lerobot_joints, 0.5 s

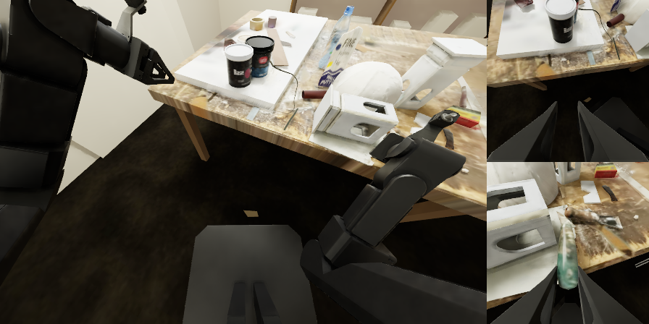R joints -7 -3 -26 -130 17 -8 86, 437 -397 67, 54 -53 -65, -69 -72 1, 30. L joints 47 -45 -25 114 65 9 -88, 569 216 210, 53 -38 -76, -58 -81 0, 32. Torso joints 140. Base. Camera 216 26 392, 51 0 -86, -1 -100 0
{"right_j1.pos": -7.2, "right_j2.pos": -2.5, "right_j3.pos": -26.5, "right_j4.pos": -129.5, "right_j5.pos": 16.8, "right_j6.pos": -8.0, "right_j7.pos": 86.2, "right_grip.pos": 30, "left_j1.pos": 47.5, "left_j2.pos": -44.5, "left_j3.pos": -25.1, "left_j4.pos": 114.5, "left_j5.pos": 65.1, "left_j6.pos": 8.5, "left_j7.pos": -88.2, "left_grip.pos": 32, "t1.pos": 140.0, "forward.pos": 0.0, "left.pos": 0.0, "turn_left.pos": 0.0}

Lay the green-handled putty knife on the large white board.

{"right_j1.pos": -19.6, "right_j2.pos": -8.6, "right_j3.pos": -36.5, "right_j4.pos": -136.8, "right_j5.pos": 15.8, "right_j6.pos": 10.7, "right_j7.pos": 89.3, "right_grip.pos": 19, "left_j1.pos": 47.5, "left_j2.pos": -44.5, "left_j3.pos": -25.1, "left_j4.pos": 114.5, "left_j5.pos": 65.1, "left_j6.pos": 8.5, "left_j7.pos": -88.2, "left_grip.pos": 32, "t1.pos": 140.0, "forward.pos": 0.2, "left.pos": 0.3, "turn_left.pos": 0.1}
